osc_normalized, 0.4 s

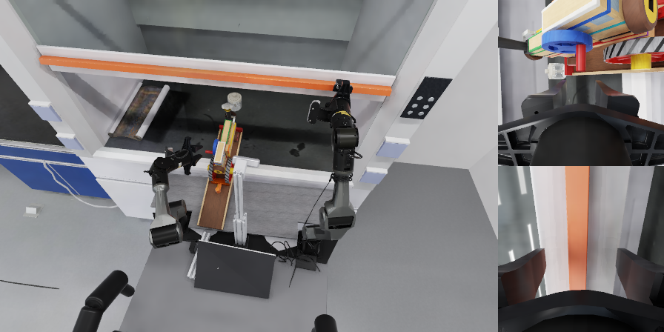R 283 -261 525, 99 6 -12, -12 -1 -99, 71. L 224 233 181, 80 -39 -46, -49 2 -87, 37. Camera -461 -101 1108, 57 10 -82, 17 -98 1

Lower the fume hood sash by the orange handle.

[0.075, 0.006, -0.002, 0.000, 0.000, 0.000, -0.63, -0.001, -0.001, 0.003, 0.003, -0.003, 0.002, 0.12]
